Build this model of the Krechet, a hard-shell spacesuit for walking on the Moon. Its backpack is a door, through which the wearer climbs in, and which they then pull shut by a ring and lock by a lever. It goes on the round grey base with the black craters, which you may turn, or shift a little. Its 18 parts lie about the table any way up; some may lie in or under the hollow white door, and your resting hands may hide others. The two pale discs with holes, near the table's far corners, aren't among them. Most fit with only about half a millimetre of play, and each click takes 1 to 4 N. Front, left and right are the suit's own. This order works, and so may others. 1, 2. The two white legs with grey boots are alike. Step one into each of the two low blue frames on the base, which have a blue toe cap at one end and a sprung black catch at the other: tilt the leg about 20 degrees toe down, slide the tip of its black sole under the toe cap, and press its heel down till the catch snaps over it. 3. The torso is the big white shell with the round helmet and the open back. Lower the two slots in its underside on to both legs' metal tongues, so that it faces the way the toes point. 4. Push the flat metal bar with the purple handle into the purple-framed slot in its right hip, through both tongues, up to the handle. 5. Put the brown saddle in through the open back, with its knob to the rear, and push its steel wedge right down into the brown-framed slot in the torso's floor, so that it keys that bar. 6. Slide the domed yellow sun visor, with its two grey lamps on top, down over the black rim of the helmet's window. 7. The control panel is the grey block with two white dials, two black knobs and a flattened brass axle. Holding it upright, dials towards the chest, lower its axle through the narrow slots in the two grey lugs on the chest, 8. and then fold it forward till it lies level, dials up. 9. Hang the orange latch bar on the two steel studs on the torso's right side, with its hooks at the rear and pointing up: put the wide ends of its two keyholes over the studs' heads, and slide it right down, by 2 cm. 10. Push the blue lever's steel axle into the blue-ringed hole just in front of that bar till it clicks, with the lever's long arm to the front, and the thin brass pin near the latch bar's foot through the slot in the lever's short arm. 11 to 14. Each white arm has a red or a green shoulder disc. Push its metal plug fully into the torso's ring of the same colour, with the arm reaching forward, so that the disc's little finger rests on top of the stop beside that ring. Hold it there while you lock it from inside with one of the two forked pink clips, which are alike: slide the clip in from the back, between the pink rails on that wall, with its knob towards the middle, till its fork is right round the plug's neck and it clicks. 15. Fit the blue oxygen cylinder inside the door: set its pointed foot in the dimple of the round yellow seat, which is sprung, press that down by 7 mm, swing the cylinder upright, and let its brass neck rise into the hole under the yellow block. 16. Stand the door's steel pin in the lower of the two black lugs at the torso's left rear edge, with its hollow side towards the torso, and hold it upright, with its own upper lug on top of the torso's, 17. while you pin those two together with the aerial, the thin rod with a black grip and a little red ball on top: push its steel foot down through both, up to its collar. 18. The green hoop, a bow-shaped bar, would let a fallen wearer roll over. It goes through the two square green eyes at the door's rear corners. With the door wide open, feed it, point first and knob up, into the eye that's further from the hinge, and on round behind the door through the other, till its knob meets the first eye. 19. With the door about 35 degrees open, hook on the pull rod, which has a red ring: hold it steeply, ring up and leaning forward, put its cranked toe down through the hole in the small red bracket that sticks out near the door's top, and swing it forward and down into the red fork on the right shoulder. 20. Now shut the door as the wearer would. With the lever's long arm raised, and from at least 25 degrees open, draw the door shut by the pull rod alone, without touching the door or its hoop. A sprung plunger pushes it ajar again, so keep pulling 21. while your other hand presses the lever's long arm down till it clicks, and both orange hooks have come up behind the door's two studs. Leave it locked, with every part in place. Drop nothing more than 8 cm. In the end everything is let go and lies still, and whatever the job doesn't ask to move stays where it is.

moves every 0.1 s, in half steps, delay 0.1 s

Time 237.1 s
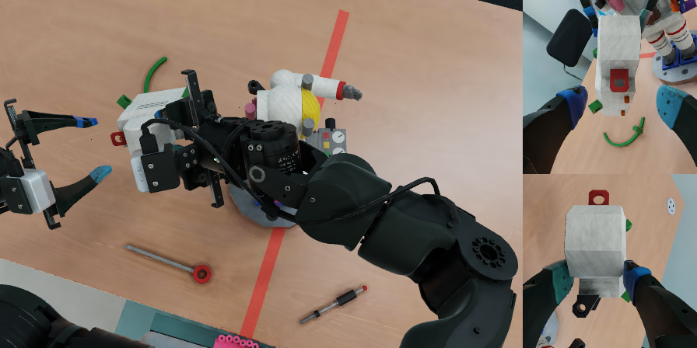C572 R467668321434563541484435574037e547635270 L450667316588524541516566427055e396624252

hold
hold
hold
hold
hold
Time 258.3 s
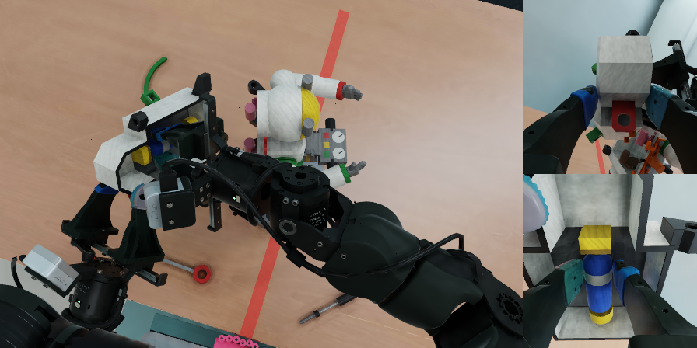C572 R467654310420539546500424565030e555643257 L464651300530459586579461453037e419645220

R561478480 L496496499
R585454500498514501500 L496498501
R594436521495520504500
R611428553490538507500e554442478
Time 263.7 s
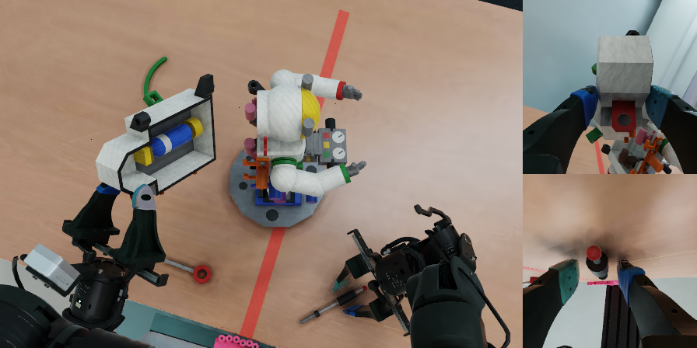C572 R530727274441577477545508411029e548656243 L464651300529458586579460454037e419645220

hold
R498502499500500500470
R498502499500500500470
R500500500500500500484
R501500502500500500487
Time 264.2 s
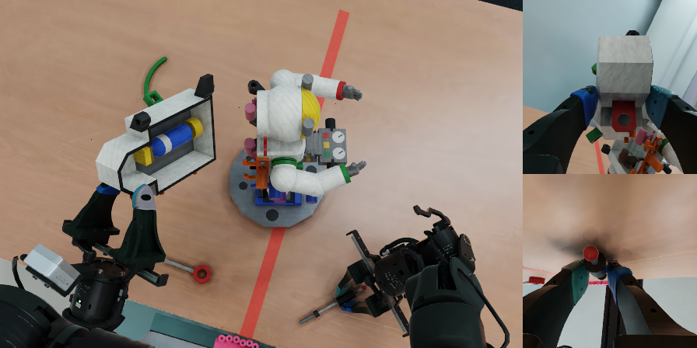C572 R529727274440577477545508411013e548656243 L464651300529458586579460454037e419645220

R501500502500500500487
R501500502500500500487
hold
hold
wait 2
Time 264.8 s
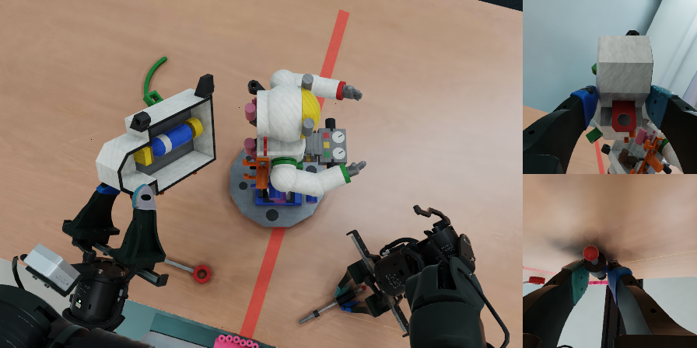C572 R529727274440577477544508411013e548656242 L464651300529458586579460454037e418644221

R499474498 L498506521487514518490
R499450496 L496512545471528536490
R484446494529490498490 L497530559467542551490
R467456493553482495490 L503548566464552556490
R456438515567488495490 L502548577467554564490
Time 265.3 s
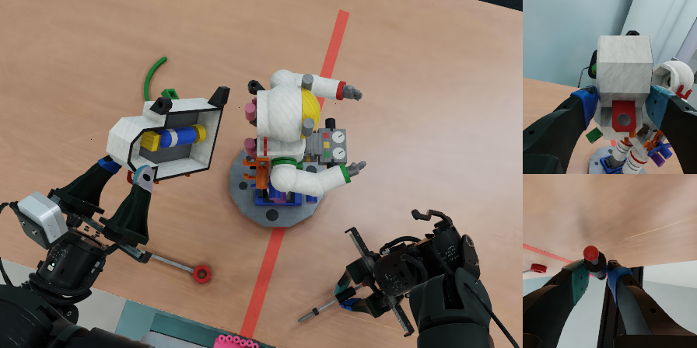C572 R526719274444582487550521416013e550657231 L464659310559494580576470442037e406636233

R460414543577498494490 L500532585475552564490
R480400554581510491490e453504405 L512496590484548565490
R494394550578518488490e434506409 L523472591489544568490
R501400533573530487490 L555450561500536550490
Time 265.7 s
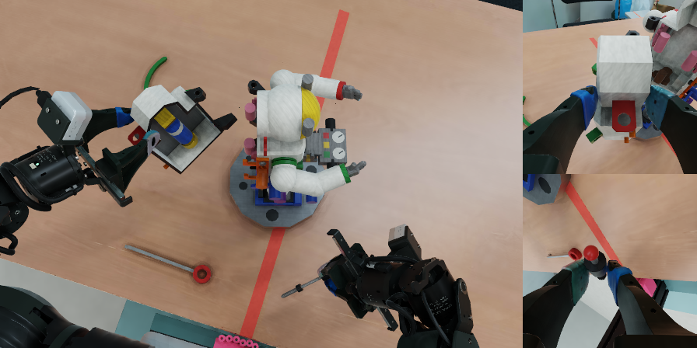C572 R522704282450581529550555433013e544657214 L465663324575533557564487424037e398628254

R507404523571534487490 L576454532502528537490
R499428498562544498490 L578458517504522522490
R492444486557550510490e371450415 L579456506507518510490
R488474472534544517490e399450440 L546468501506510500490
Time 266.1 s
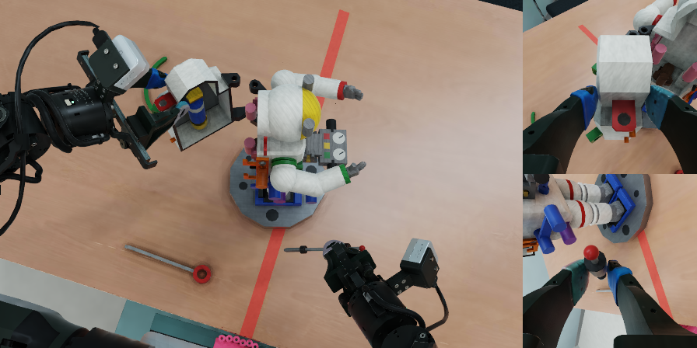C572 R522687287469557576539581456013e527654197 L476657330574550545552500415037e401631267

R492494471518534518490 L517486495501506498490
R493500483507516510490
R493502492502504506490 L497500503
R497502497 L497502503
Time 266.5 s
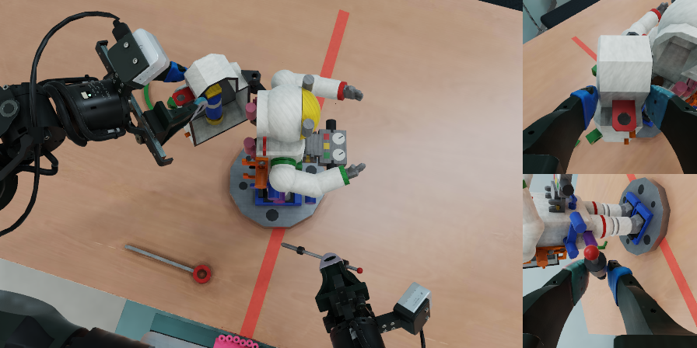C572 R521684283481543588524589461013e514647189 L481654329576549543549501413037e403634270

R498500499 L497502503
R498500499
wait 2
L501506502501502498490
L501510504502504493490
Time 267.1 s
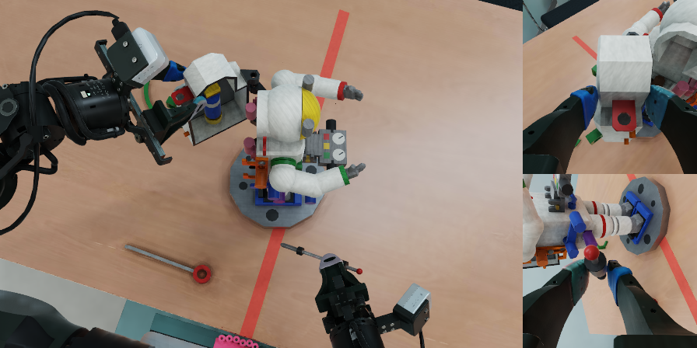C572 R521685283481543588523589461013e514647189 L480654330576549543549501413037e404634270

L501512504500504494490
L500510500
L502504499
hold
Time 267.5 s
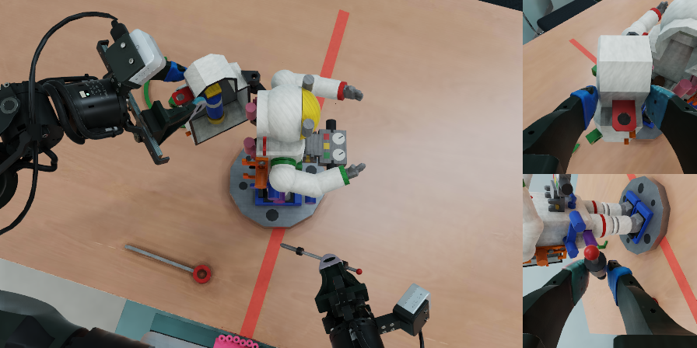C572 R521685283481543588523589461013e514647189 L480656330578547541547500412037e404635270

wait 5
L500502500
L500504500
L498506501
L499506498
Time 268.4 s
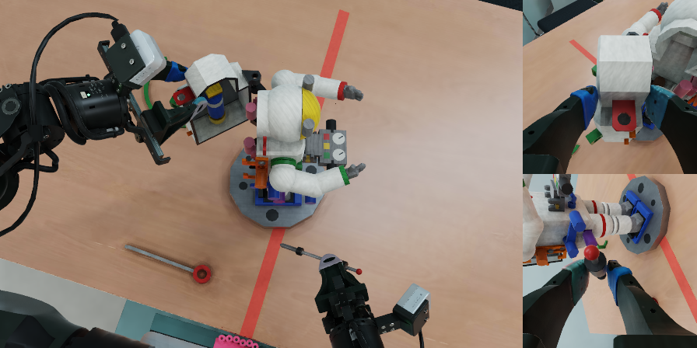C572 R521685283481543588523589461013e514647189 L480656330578546541547500412037e404635270

L499506498
L501504498
L502504499
L502506499
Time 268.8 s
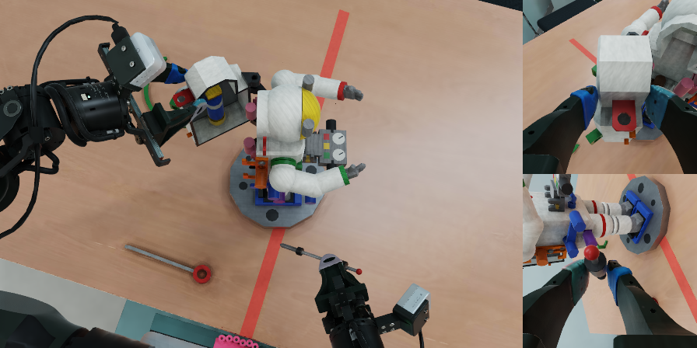C572 R521685283481543588523589461013e514647189 L480657330578546541547500412037e404635269

L499506498
L499504498
hold
hold
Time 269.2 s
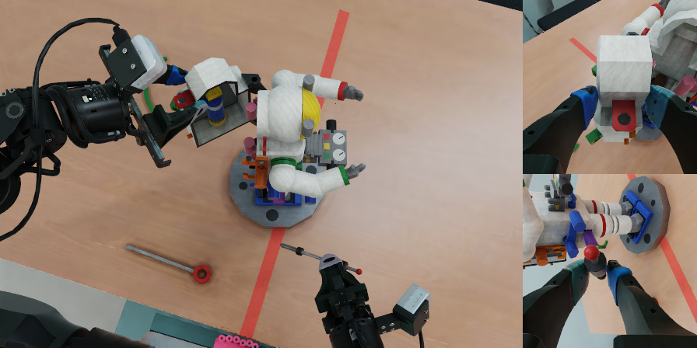C572 R521685283481543588523589461013e514647189 L480658330578546542547500412037e404636269

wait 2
R484458509505476494490
R470416519511452488490
R457388546523440472490
R450388563530442460490
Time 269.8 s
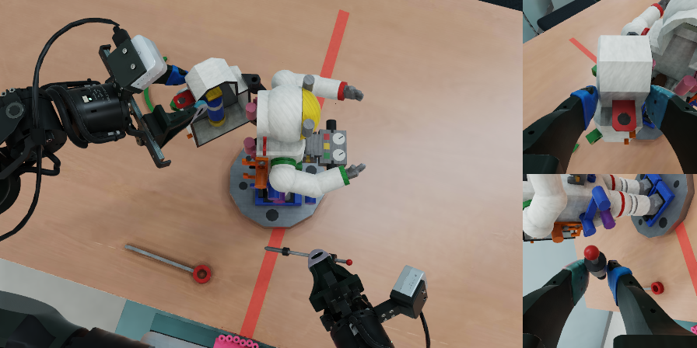C572 R515674286461542582539588473013e524651194 L480658330578546541547500412037e404636269

R442388573530446452490
R448388578528450446490
R454386586529454442490
R460388591530456437490
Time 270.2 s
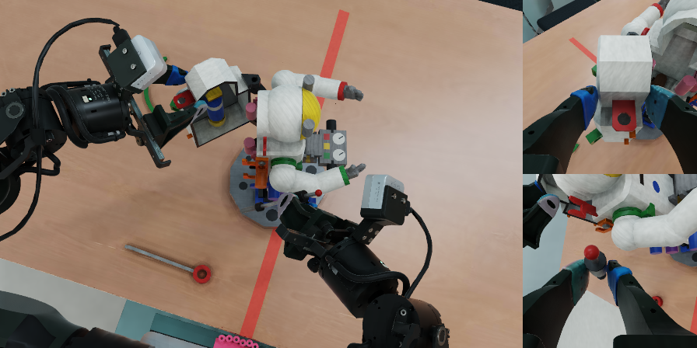C572 R506656298449545573567574501013e538659214 L480658330578546541547500412037e404636269

R465388600527454429490e565442744
R470388611527454421490e549392740
R475396622528452419490
R478406630527452415490
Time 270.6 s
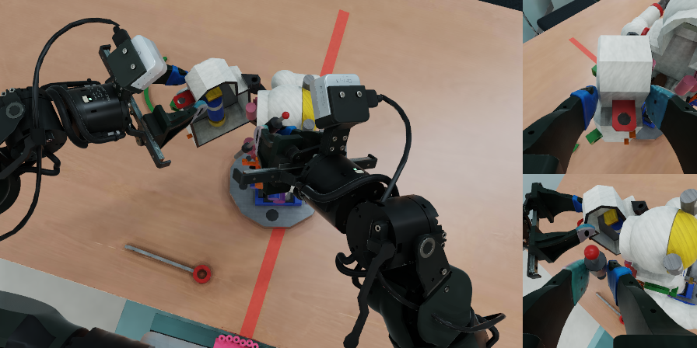C572 R499639315449556565586538535013e549649252 L480658330578546541547500412037e404636269

R489452620523462431490e505374617
R496496599517472451490e503414562
R507538560505488474490
R506546536501496489490
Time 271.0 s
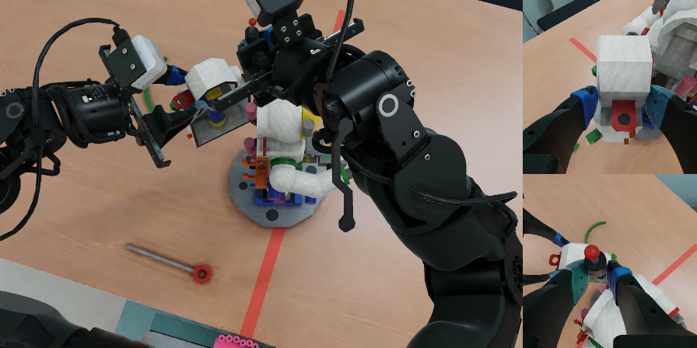C572 R497634333457565563584503554013e550634270 L480658330578546541547500412037e404636269

R501526516
R500512506
hold
hold
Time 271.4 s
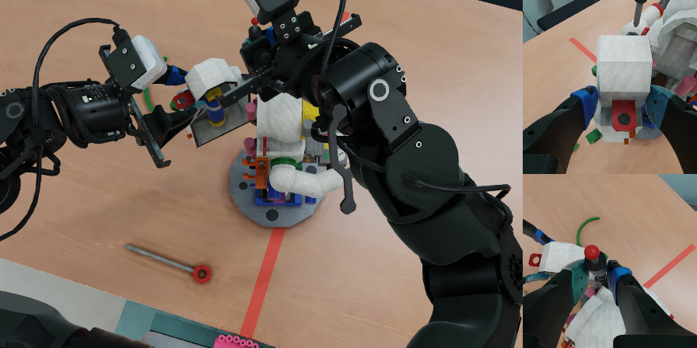C572 R498639336458566562583501556013e550634270 L480658330578546541547500412037e404636269

hold
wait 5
R500504500
R500510500
R499514498
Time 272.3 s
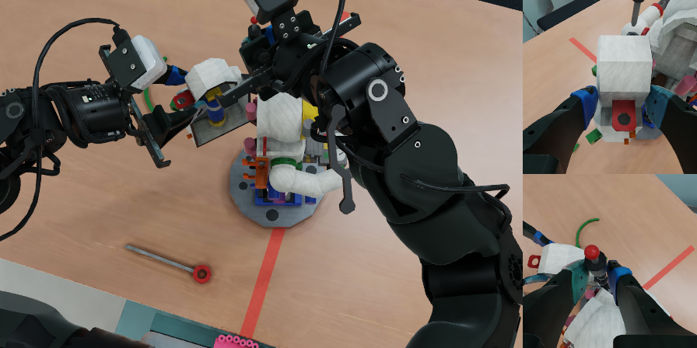C572 R497640336457565562583501556013e550634269 L480658330578546541547500412037e404636269

R499516498
R502508499
Re510494497
hold
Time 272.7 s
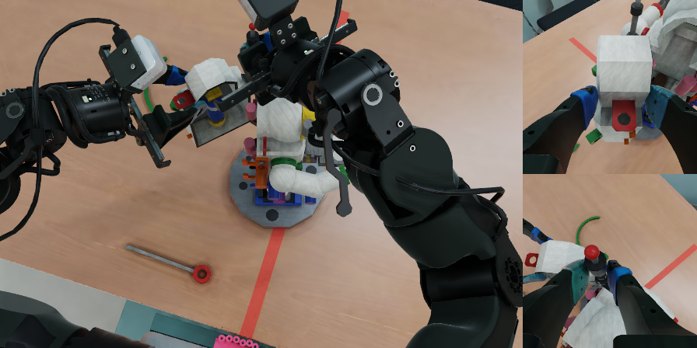C572 R496642336457566562582501556013e550635269 L480658330578546541547500412037e404636269

hold
R504498501
hold
hold
hold
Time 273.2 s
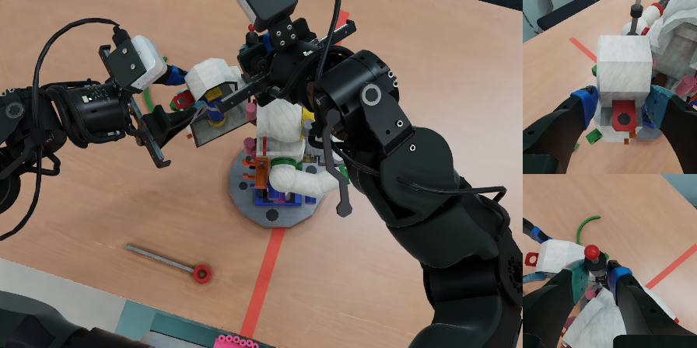C572 R497642336457566562583501556013e550635269 L480658330578546541547500412037e404636269

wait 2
R500504500
R500506500
R499506498
R499506498
R500508500
R498510501502498499490
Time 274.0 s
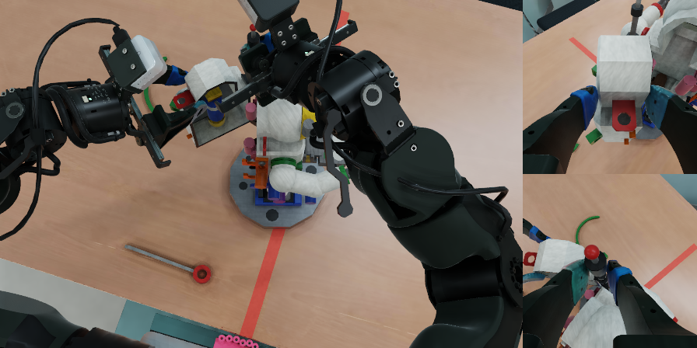C572 R497642336457566562583501556013e551635269 L480658330578546541547500412037e404636269

R500514500
R502516499
R502518499
R502518501
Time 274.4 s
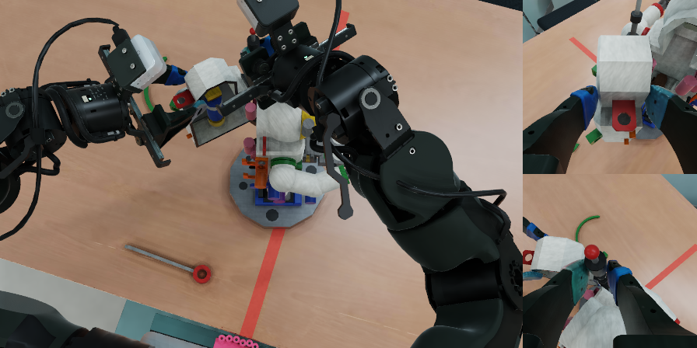C572 R497644336457565562583501556013e551636268 L480658330578546542547500412037e404636269

R501518502
R500518500
R500516500
R500516500
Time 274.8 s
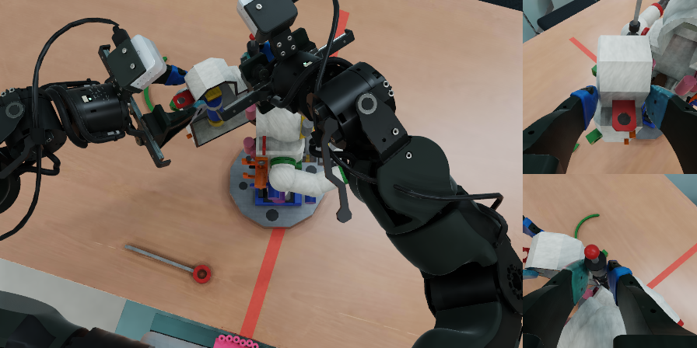C572 R497647336457565562582500557013e551637267 L480658330578546541547500412037e404636269

R500514500498502501490
R501512498
R501512496496500499490
R503512495
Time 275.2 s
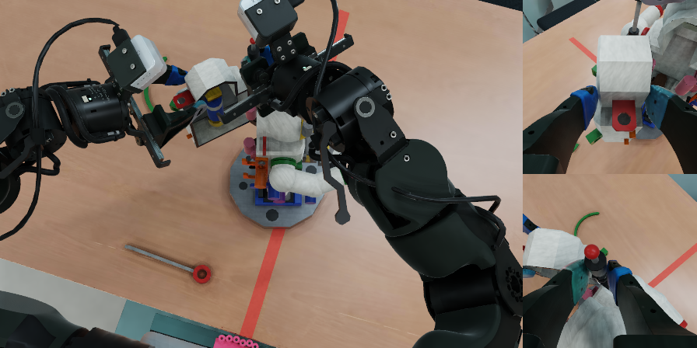C572 R497649336457566562583501556013e551638266 L480658330578546541547500412037e404636269

R501510498
R501508498
R501508498
R501508498
R501508498
R501508498
R501506498
R501506498
R501506498
R501506498
R500500500
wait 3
L496500509500502500522
L491500519500504500522
L489500528501506502519
L488502531501506502500
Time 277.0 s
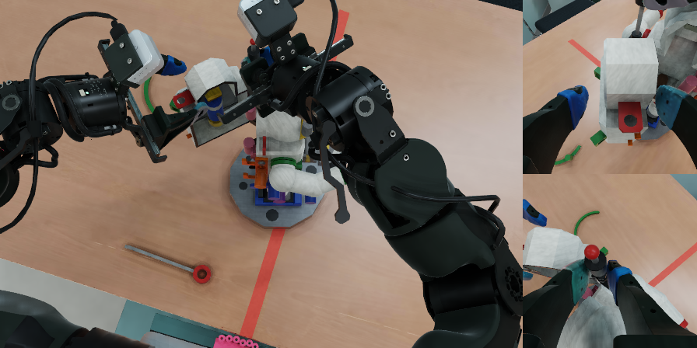C572 R497649336457566562583501556013e551638266 L480658332580546539544500410056e405636270

L490502530
L488504531500504500500
L493502519
L494502521501502502500
